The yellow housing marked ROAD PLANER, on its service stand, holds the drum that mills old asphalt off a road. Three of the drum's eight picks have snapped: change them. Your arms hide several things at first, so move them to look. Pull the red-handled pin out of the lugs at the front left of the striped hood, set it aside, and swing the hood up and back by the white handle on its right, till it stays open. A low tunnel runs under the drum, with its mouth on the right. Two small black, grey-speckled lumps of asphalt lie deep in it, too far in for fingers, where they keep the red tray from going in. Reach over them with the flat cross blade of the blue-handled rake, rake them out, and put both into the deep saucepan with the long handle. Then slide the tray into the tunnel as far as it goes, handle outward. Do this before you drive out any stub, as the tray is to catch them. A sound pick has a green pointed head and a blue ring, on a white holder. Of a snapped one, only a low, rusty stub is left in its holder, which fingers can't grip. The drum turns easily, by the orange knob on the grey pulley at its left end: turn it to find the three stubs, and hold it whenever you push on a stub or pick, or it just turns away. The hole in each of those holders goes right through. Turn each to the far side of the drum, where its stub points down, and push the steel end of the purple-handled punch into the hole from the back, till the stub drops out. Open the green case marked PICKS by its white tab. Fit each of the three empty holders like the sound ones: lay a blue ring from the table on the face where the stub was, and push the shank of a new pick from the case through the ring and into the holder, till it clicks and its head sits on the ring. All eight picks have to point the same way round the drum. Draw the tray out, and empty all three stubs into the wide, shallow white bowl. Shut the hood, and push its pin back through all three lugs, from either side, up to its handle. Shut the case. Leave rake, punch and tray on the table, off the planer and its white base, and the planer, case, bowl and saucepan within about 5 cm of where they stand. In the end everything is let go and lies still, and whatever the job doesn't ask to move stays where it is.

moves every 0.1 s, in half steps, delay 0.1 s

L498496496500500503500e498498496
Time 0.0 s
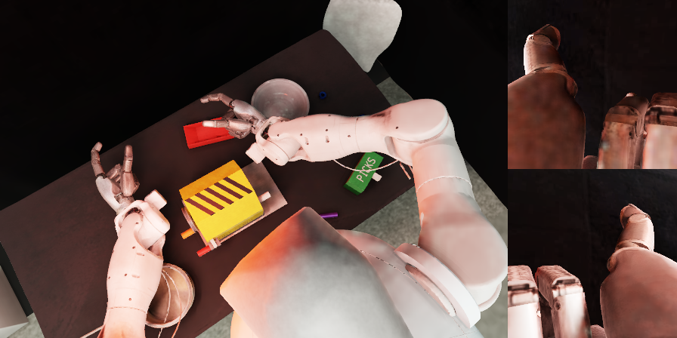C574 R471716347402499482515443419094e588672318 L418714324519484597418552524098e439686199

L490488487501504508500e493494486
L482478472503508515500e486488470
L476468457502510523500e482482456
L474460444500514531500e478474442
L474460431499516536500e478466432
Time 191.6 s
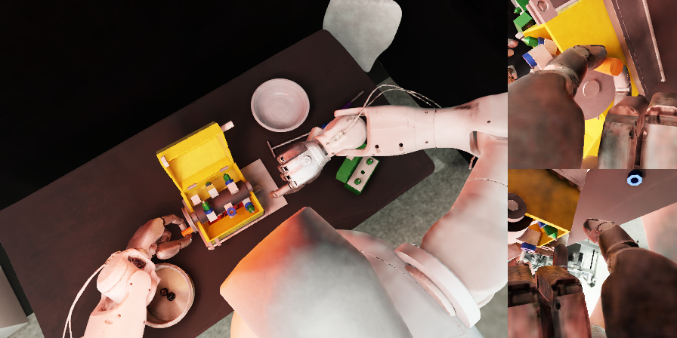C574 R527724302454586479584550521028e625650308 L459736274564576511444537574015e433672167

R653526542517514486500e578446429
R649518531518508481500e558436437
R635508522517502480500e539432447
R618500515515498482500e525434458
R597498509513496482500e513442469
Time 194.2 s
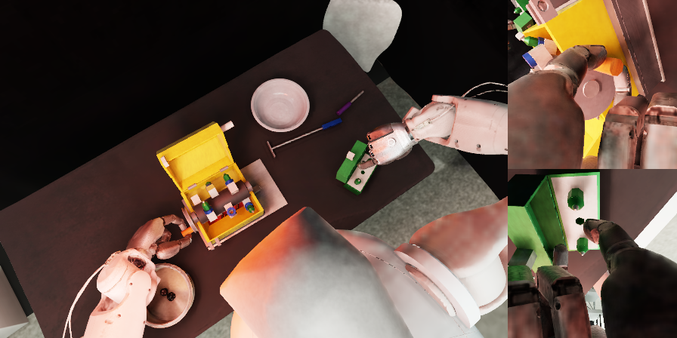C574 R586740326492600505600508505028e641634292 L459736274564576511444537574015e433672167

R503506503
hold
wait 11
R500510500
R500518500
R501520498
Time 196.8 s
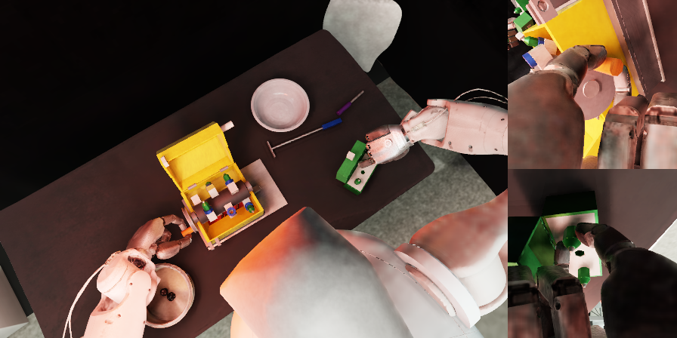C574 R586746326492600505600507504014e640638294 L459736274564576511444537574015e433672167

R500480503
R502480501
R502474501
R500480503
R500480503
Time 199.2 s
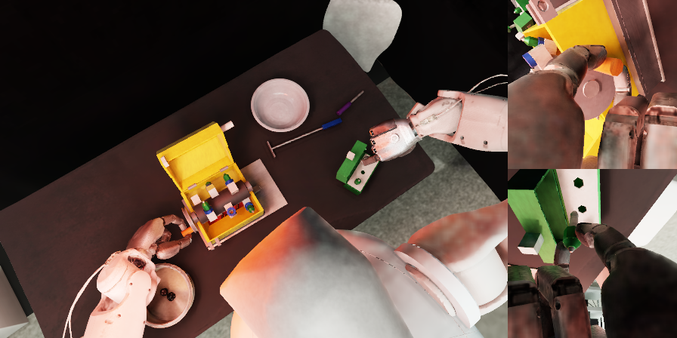C574 R580726320484599504598515510014e640625290 L459736274564576511444537574015e433672167

R449418433495480512490e482430485
R467448452496486507490e484452491
R490482481e491482498
hold
hold
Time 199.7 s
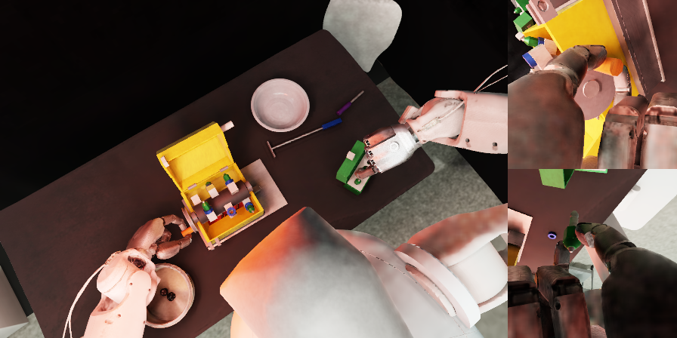C574 R572714310478598499596521520014e638615287 L459736274564576511444537574015e433672167

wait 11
R494502500e502506501
R483506501497504503490e507518504
R466510503495510509490e513536506
R446512505494512513490e517554511
R426512504491510514490e514570517
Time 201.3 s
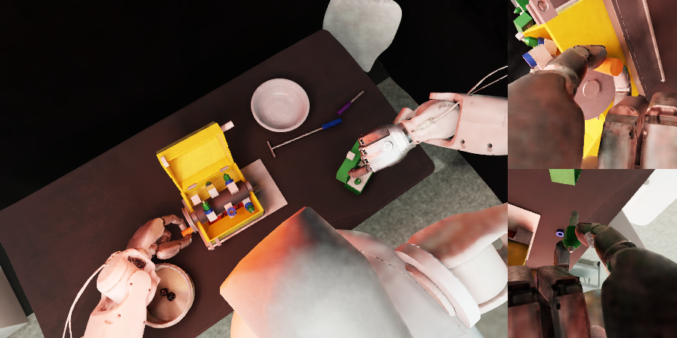C574 R565716311473596498595527513014e639623290 L459736274564576511444537574015e433672167

R409512499490510515490e507582526
R393508494487508515490e493588536
R378502486486502514490e477590546
R366496476487496513490e458586556
R361488467489490509490e439576564
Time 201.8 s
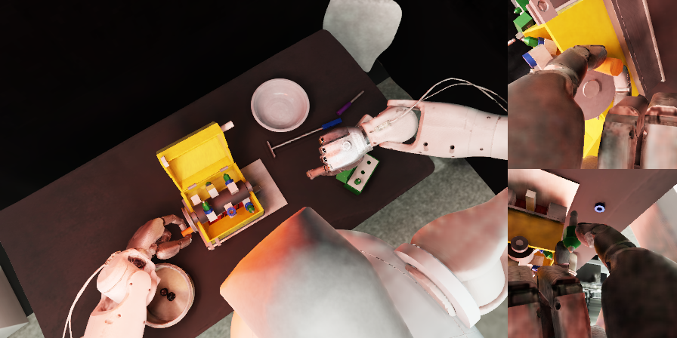C574 R535718309461591488592539504014e634643300 L459736274564576511444537574015e433672167

R364482456493484502490e422560568
R369476450497480497490e405540569
R382474445504478493490e396518564
R399476444512476489490e391498558
R414480446516478487490e392480548
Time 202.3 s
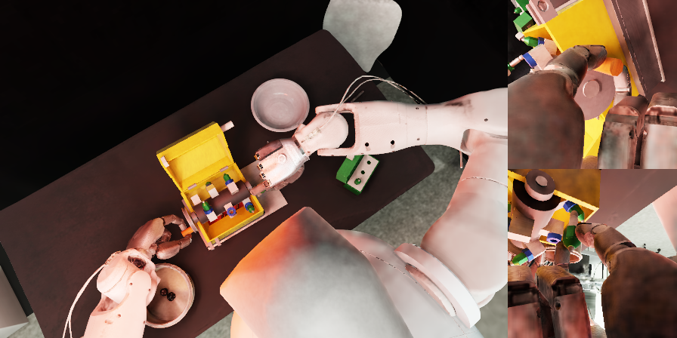C574 R502713295469593482591535521014e611652316 L459736274564576511444537574015e433672167

R432484453518480484490e398468537
R448488462521482484490e407460527
R461492472523484485490e419458516
R473494482520488488490e435460508
R483496489515492492490e455468504
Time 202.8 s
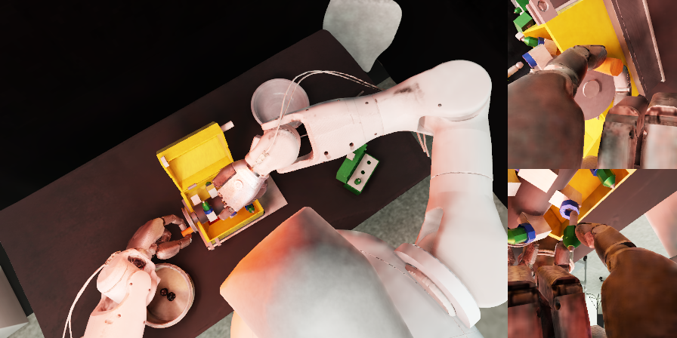C574 R489710286484599497591516539014e589645323 L459736274564576511444537574015e433672167

R491498495509496495490e473482501
Re490494499
hold
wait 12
R498508499501498498490
R497514497
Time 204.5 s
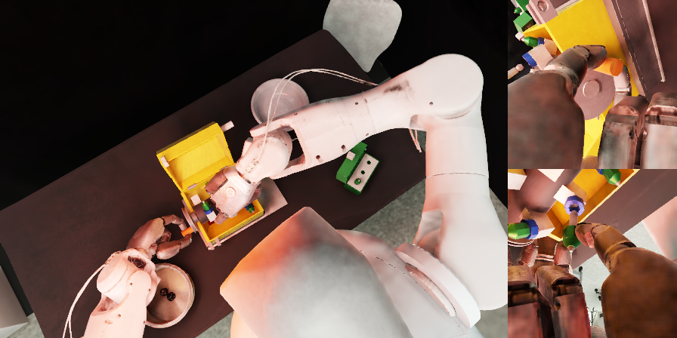C574 R488710286487599501590512542014e584641324 L459736274564576511444537574015e433672167

R500516497
R500516500
R500510500
R500508500e492488501
R500510500e490488499
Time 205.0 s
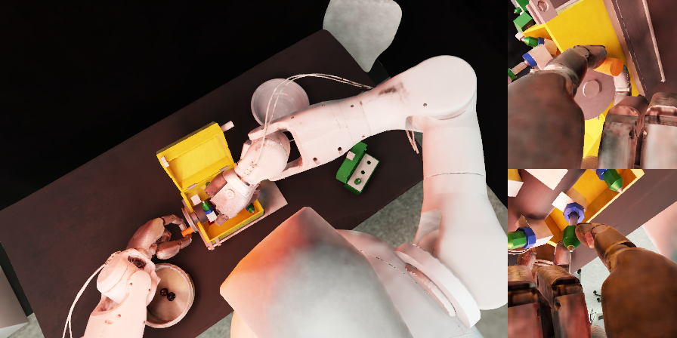C574 R488714285487599501590511542014e583642324 L459736274564576511444537574015e433672167

R498510499
R498506499
R500506500
R500508500
R500508500
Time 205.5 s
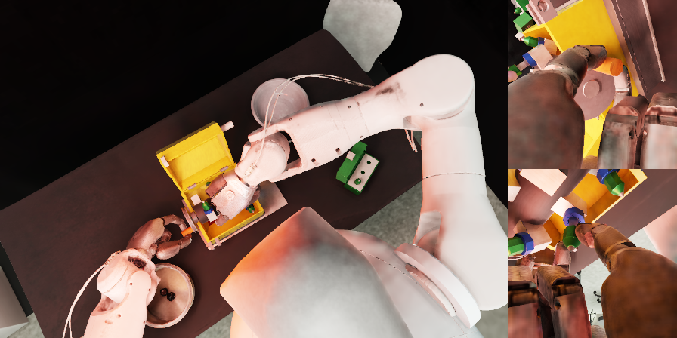C574 R488716286487599501590511542014e581641324 L459736274564576511444537574015e433672167

R500506500
R498506499e493490499 L499496502
R498506499e490488499
R500506500 L499496502
R500506500
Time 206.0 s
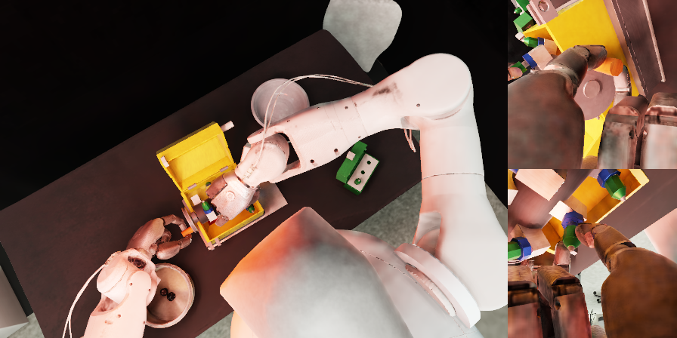C574 R488718285487599501590511542014e580640324 L459736274564576511444537574015e433672167

R500506500 L500496500
R500506500 L500496500
R501506498 L499496502
R501504498
R500506500 L500496500
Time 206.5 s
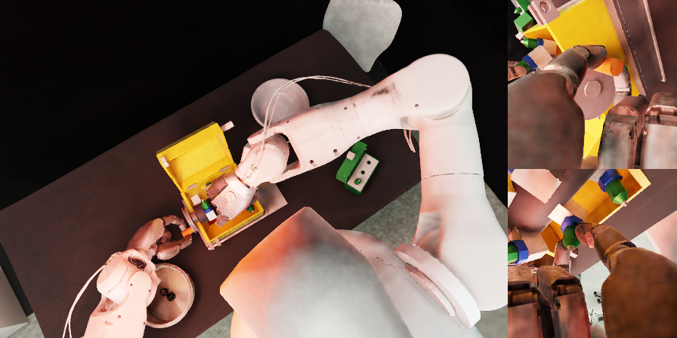C574 R488719286487599501590512542014e580641324 L459735274564576511443537574015e433672167

R500510500 L500496500
R500510500e490494499 L500494500
R502508501e493490499 L502494501
R503506503 L503492503
R503506503 L502492504
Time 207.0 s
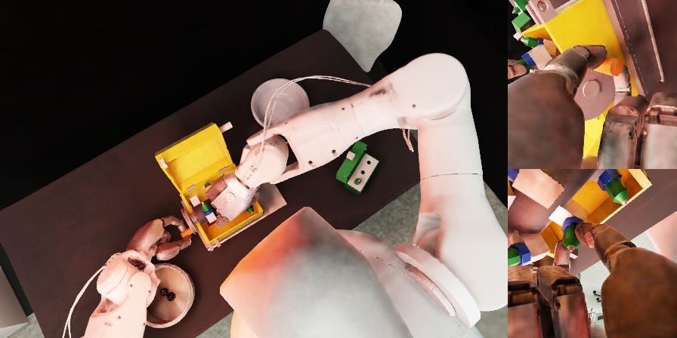C574 R488719285486599500590512543014e579640324 L458736273563577511443537573015e433671167

R503506503 L502494504
R502506504 L503492503
R502506504 L503492503
R503506503 L503492503
R503506503 L503492503
R502506504 L502492504
R502506504 L502492504
R503506503 L505492504
R503504503 L505492504
R502504504 L502492504
R502506504 L502492504
R505502504503500497516 L503496505
R505498504501500498516 L501498508
R502494504501500498512 L501498508
R498488499 L503494505
R500486497 L502494504
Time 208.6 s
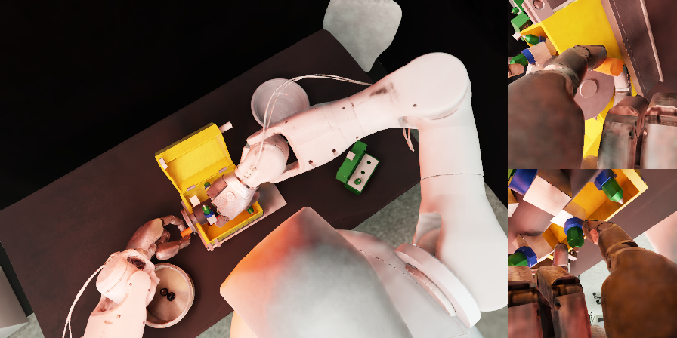C574 R488719285488599501590511543026e579639323 L458736274564577511443537573015e433672167

R501490498 L502494504
R500490500 L503494505
R500490500 L503494505
R500492500 L502494504
R500492500 L503494503
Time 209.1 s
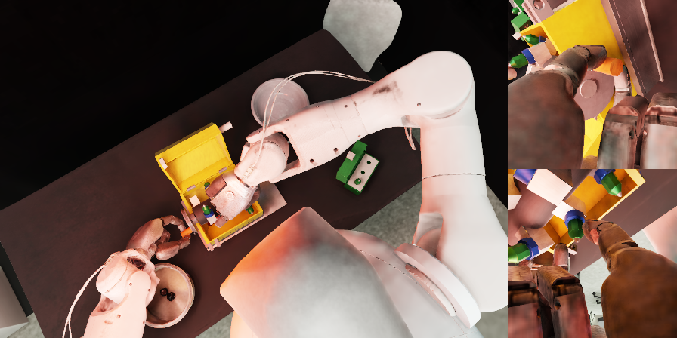C574 R488716285488599501590511543026e579637323 L458736274564576511443537573015e433672167

R500492500 L505494504
R500492500e497484497 L502494504
R500496500e497484497 L502494504
R498496499 L503494505
R500494497 L503494505
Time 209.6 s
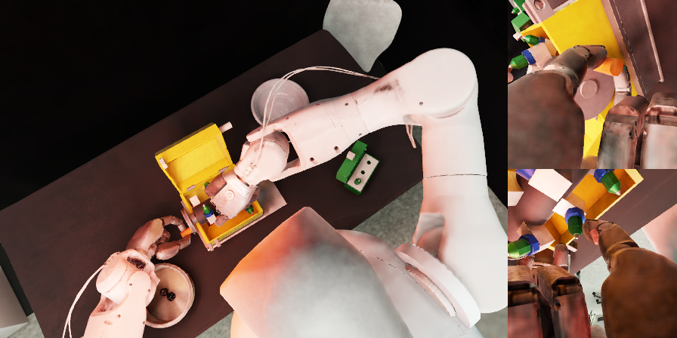C574 R488715286488599501590511543026e579635323 L458736274564576511443537573015e433672167

R500492497 L502494504
R500492500 L502494504
R500492500 L503494505
R500492500 L503494505
R500494500 L502494504
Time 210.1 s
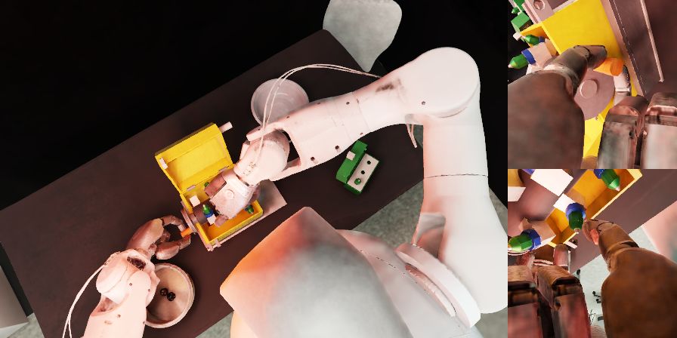C574 R488713285488599501590511543026e580635323 L458736274564576511443537573015e433672167

L502494504
L503494505
L503494505
L502494504
L502494504
L503494505
L503494505
L503494503
L503494503
L502494504
L503494505
L503494505
L502494504
R512512495496504502500e514512502 L502494504
R541540477485514503500e544538503 L503494505
R572564458475524502500e575562501 L503494505
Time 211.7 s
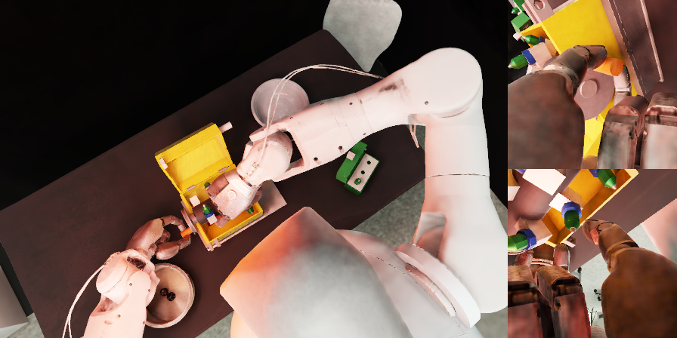C574 R492716283486599497592514538026e585638323 L458736274564577511443537573015e433672167

R586566447470530501500e593568492 L502494504
R579550449473528501500e587556484 L502494504
R552528466484520500500e558532486 L503494505
R520510485494508500500e522512492 L503494505
R504504498 L502494504
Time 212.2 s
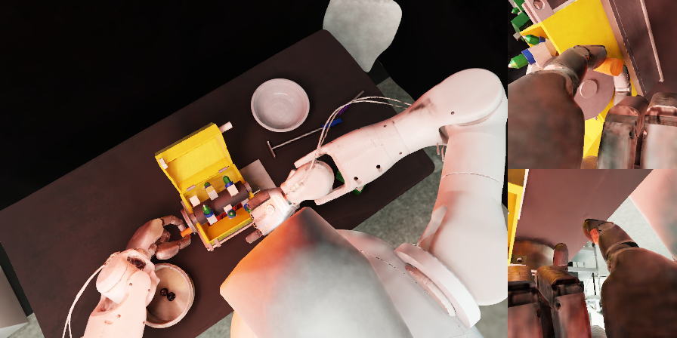C574 R508727273483597482597520516026e601650321 L458736274564576511443537573015e433672167

L502494504
L503494505
L503494505
L503494503
L503494503
L502494504
L503494505
L503494505
L502494504
L502494504
L503494505
L503494505
R506512505498508496500e508506496 L502494504
R526544516496528492500e527522489 L502494504
R552578525494548485500e549536479 L503494505
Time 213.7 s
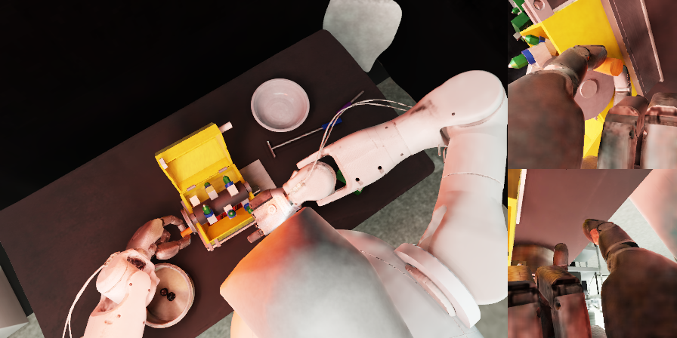C574 R510731275484597482598518506026e605652319 L458736274564577511443537573015e433672167

R576596527494554479500e558538471 L503494505
R583588523500548479500e553528471 L502494504
R562558513500530484500e535514480 L502494504
R526522503500510494500e515504492 L503494505
R504502501 L503494505
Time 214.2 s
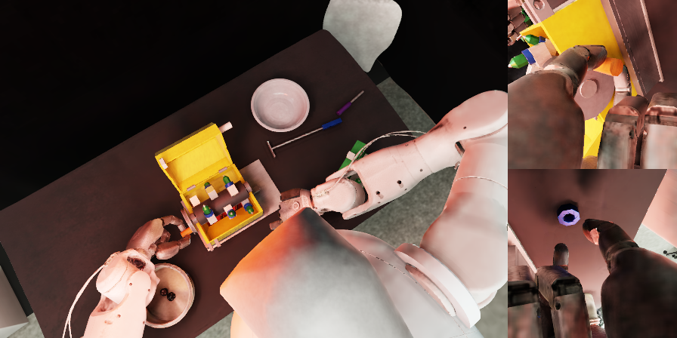C574 R526749279492598484596503473026e615658314 L458736274564576511443537573015e433672167

L502494504
L503494503
L505494504
L502494504
L502494504
L503494505
L503494505
L502494504
L502494504
L503494505
L503494505
L502494504
R500508500500498500500 L506488500
R500514500500494500500 L508480494
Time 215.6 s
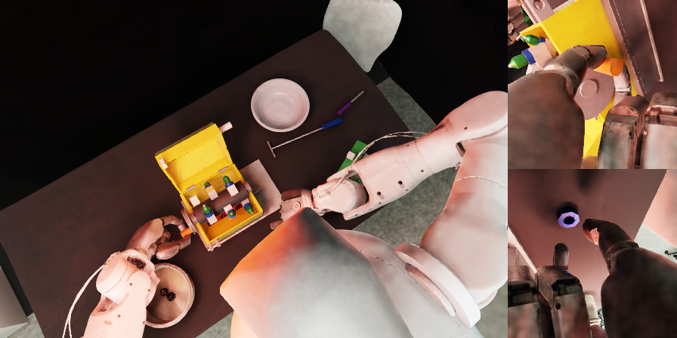C574 R526750279492598485596504473026e615658314 L458736273563577511443537573015e433671167

R498514499498492499500 L508476494
R498514499 L505476497
R498514499500496500500 L503474500
R500516497 L502472501
R500512497 L499474504
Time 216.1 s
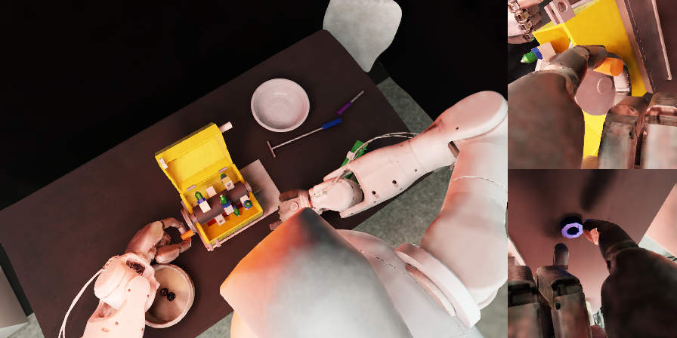C574 R526754279493599484597503477026e612660315 L459730271564576511443537573015e433669164

R500508500 L496478507
R500506500 L498484506
R501504498 L496486507
R500504500e489494507 L495486509
R500504500e486494507 L495486509
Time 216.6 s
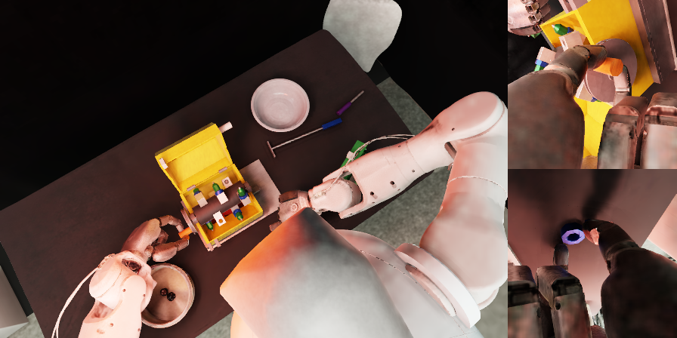C574 R526755279493598484597503478026e611660315 L458726273564576511443537574015e432668164

L498492506
R500500500500500500472
R500500500500500500472
R500500500500500500483
R500500500500500500483
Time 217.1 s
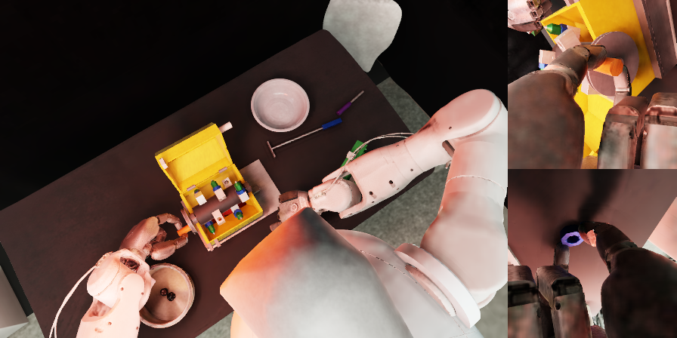C574 R526755279493599484597503478019e610660316 L458726273564576511443537574015e432668165

R500500500500500500483
R500496500
R498492499
R500490500
R500490500
R500492500
R500492500
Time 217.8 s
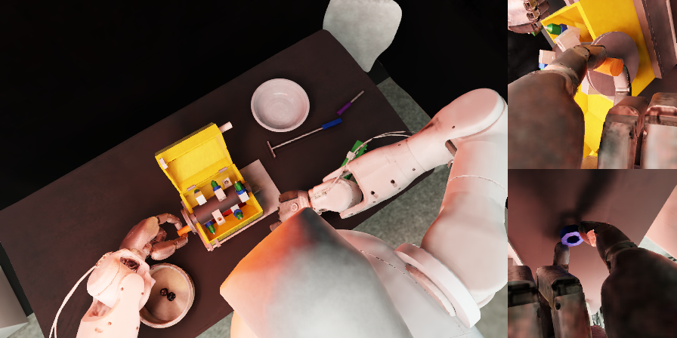C574 R526753279493599484597503478019e611659316 L458726273564576511443537574015e432668165

R500494500
R500496500
R500494500
R502492501
R502494501e496488505
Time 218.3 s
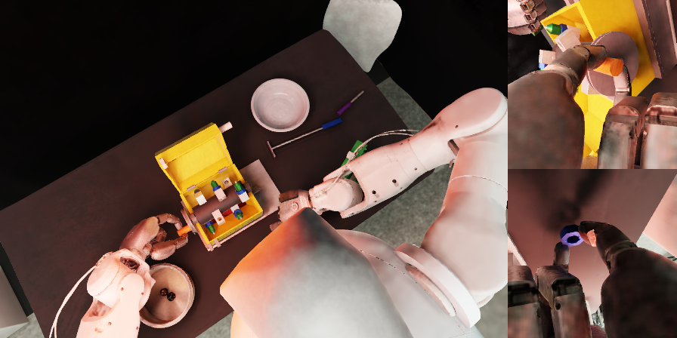C574 R526751279493599484597503478019e612658316 L458726273564576511443537574015e432668165

R500494500e493490505
R497492500
R500494500
R500494500
R500494500
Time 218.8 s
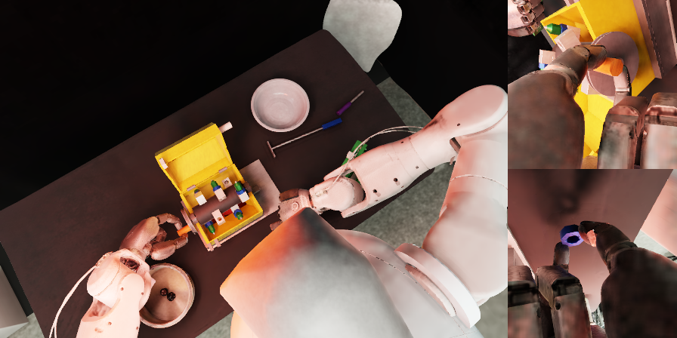C574 R526750279493599484597503478019e611656316 L458726273564576511443537574015e432668165

hold
hold
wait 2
R480480499499498502490e495498503
R434428494498494506490e481490510
R399372480497486510490e467482517
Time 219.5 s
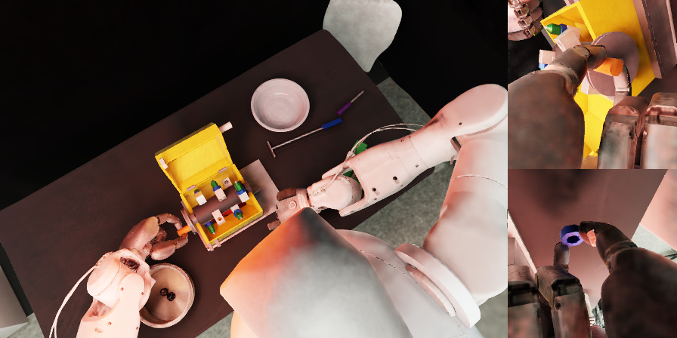C574 R519742279492598483598505479019e610655317 L458726273564576511443537574015e432668165

R400342463495478512490e462476518
R429354451497478510490e466476516
R464404462498484506490e477484509
R489464485499492502490e492494504
R497494497
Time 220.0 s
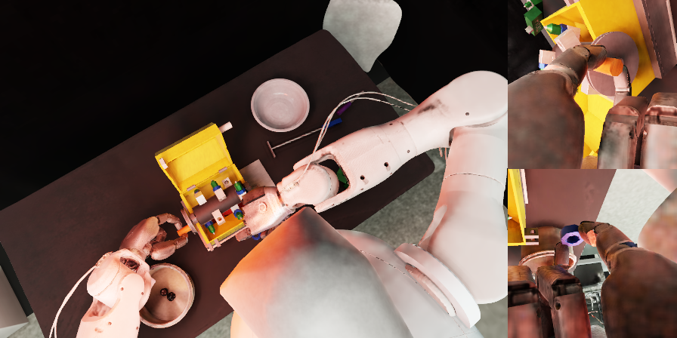C574 R503712270488597478599511494019e602650320 L458726273564576511443537574015e432668165

hold
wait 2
R491506508e490502502
R468518525501500493490e464508509
R441528542500500487490e433512514
R421528544499502486490e414514512
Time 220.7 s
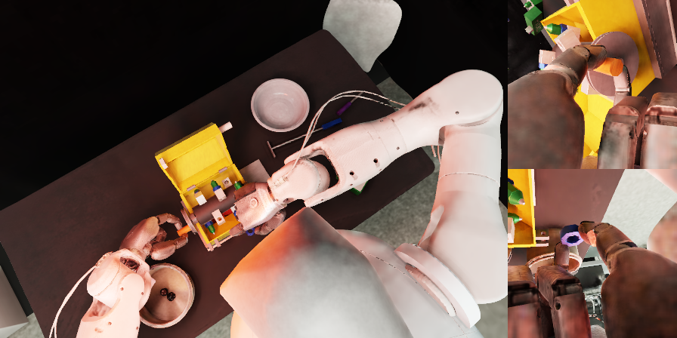C574 R496716276493597479600506494019e595652322 L458726273564576511443537574015e432668165

R417520537496502489490e410514508
R427510525495500491490e423512501
R451504511497500495490e449508499
R480502502e480504499
hold
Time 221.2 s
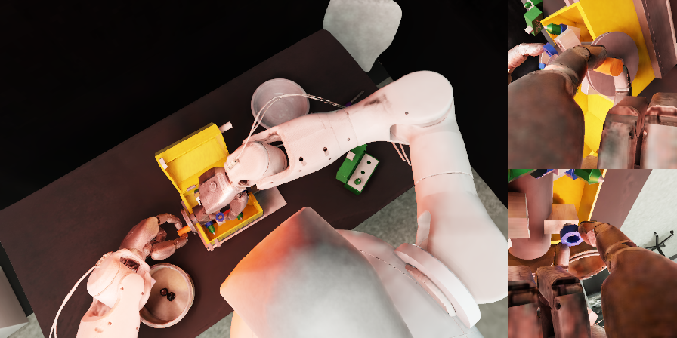C574 R481719282500597476600499492019e579654323 L458726273564576511443537574015e432668165

hold
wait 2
R498506499
R495512496500502503490
R497508497
R501506498
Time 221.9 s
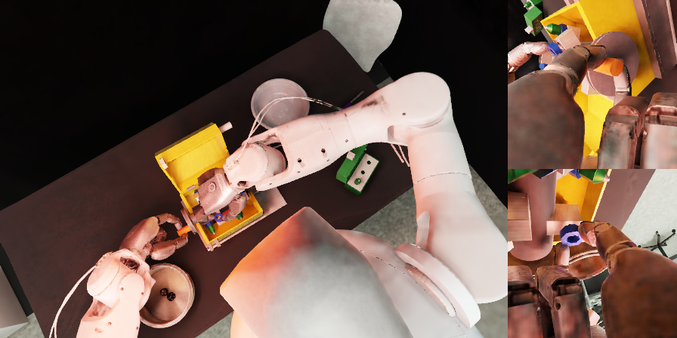C574 R480720282498597476600500492019e579655323 L458726273564576511443537574015e432668165

R500508500
R500506500500500500514
R500502500500500500514
R500500500500500500512
hold
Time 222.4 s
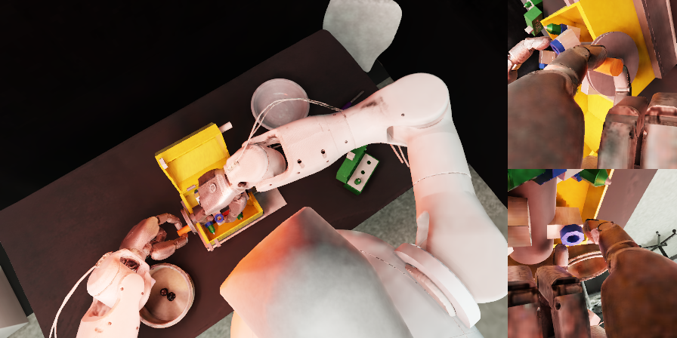C574 R480721282498597476600500492028e579655323 L458726273564576511443537574015e432668165

hold
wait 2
R500488500
R499476502
R499482502
R500482500
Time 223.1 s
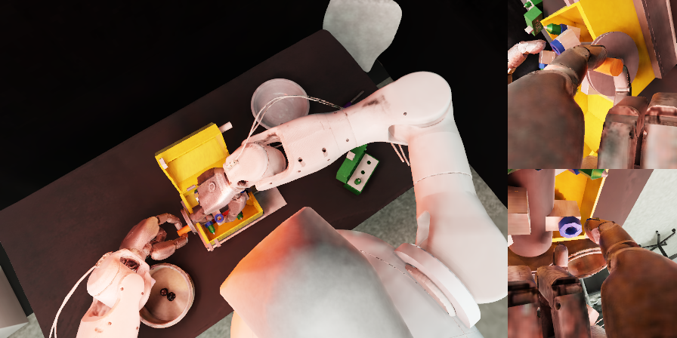C574 R480718282498597476600500492029e579654323 L458726273564576511443537574015e432668165

R499476502
R500482503
R502494501
hold
hold
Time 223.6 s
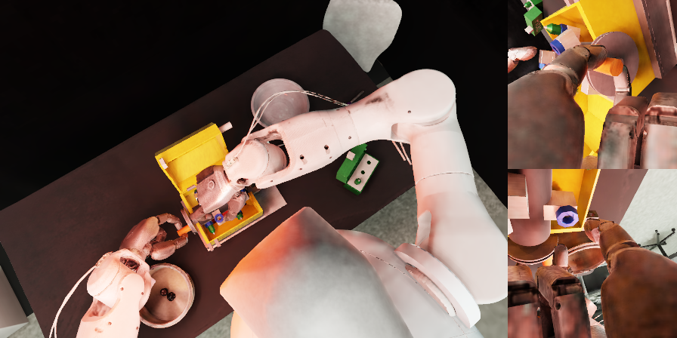C574 R480715282498597476600500492029e582654323 L458726273564576511443537574015e432668165

hold
R504500501499500502500e507502501
R515498504494502508500e530508499
R531498510488502514500e558516496
R548498514485502518500e583520491
R565496516484504523500e602516481
R582494517487504525500e617508470
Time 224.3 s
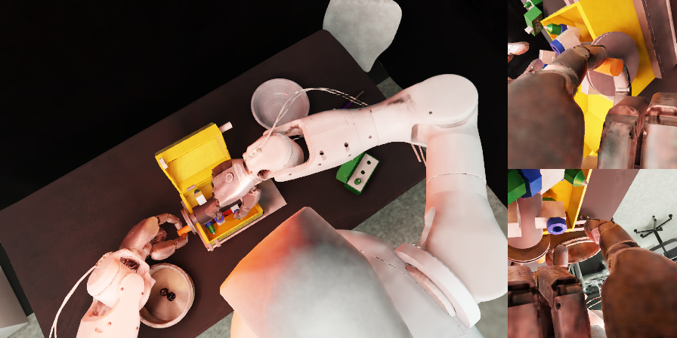C574 R490714284484592465599513489029e598655320 L458726273564576511443537574015e432668165

R595492514491502526500e624498458
R604490509494500526500e620486447
R611488502499496523500e614470439
R613488493505494519500e599456435
R607488485507492516500e584446434
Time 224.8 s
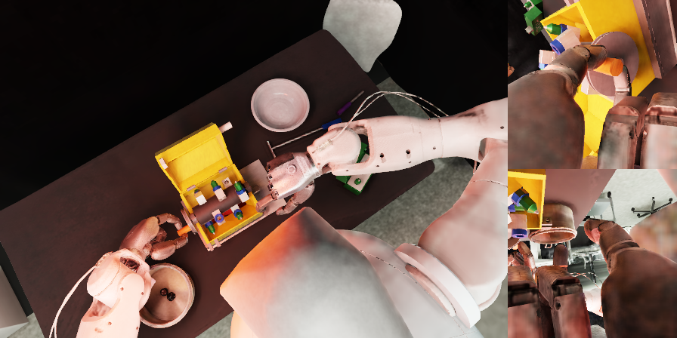C574 R519710285464585461593536492029e626651307 L458726273564576511443537574015e432668165

R595486480509492511500e564444439
R578488479508492506500e547448448
R558492484507492504500e529460462
R533496489506494502500e515474479
R511498496e505490494
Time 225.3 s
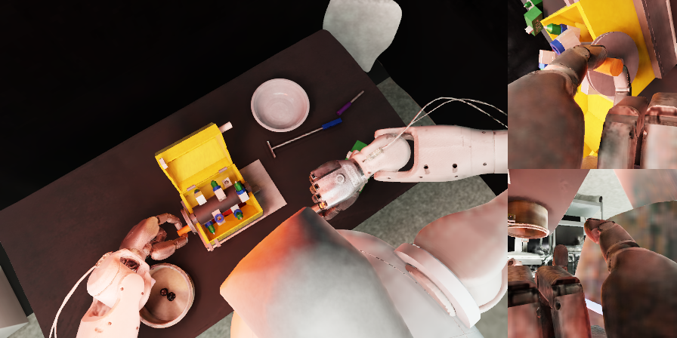C574 R537708280461585464591542502029e639640295 L458726273564576511443537574014e432668165

hold
hold
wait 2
R513518516504502495500e500498500
R543562557514506486500e501494498
R588606597526508475500e501488498
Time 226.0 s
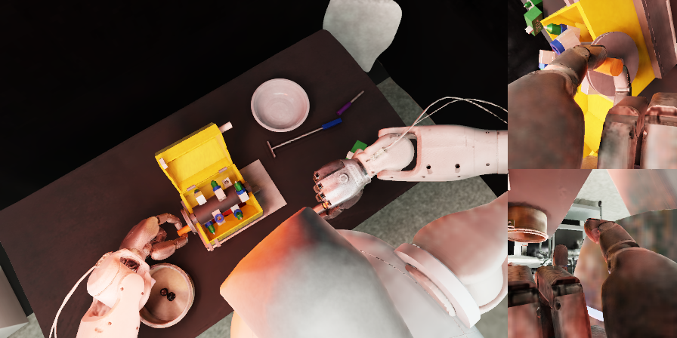C574 R541714286465589470593538502029e640638294 L458726273564576511443537574014e432668165

R628626615531506466500e498484499
R653620610531502460500e496484502
R646592584525498464500e496484502
R598552548514498478500e497490500
R537518518505500491500e499496502
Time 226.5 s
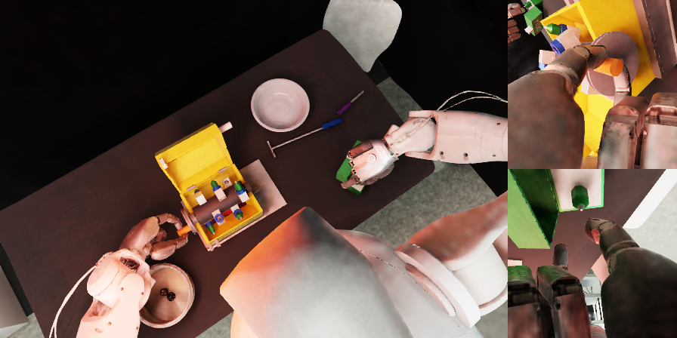C574 R575740311493600494599508507029e639635294 L458726273564576511443537574014e432668165

R506504502
hold
hold
hold
R500510500500500500495
R501518498502500501495
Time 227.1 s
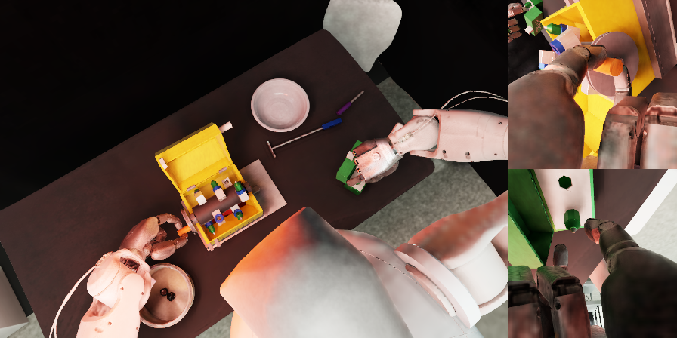C574 R576741311494600494600507507028e639635295 L458726273564576511443537574014e432668165

R501520498
R500520500
R498518499
R498516499
R500508500500500500474
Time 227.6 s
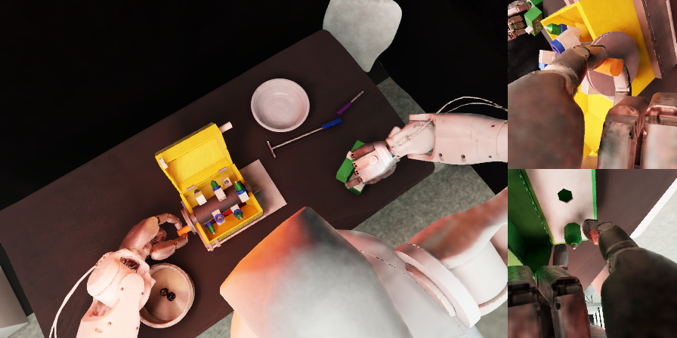C574 R576746311493600495600507507026e639638296 L458726273564576511443537574014e432668165

R500502500500500500474
R500500500500500500488
R500500500500500500488
R500500500500500500488
R500488500
R500476500
R502480501
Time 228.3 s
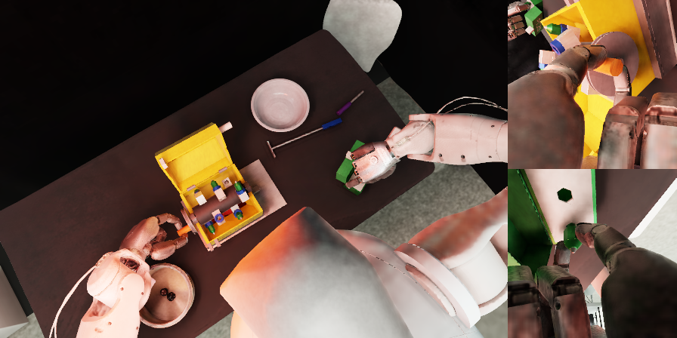C574 R576744311493600495600507507014e639637296 L458726273564576511443537574014e432668165

R502480501
R499474502
R499482502
R500482500
R500474500
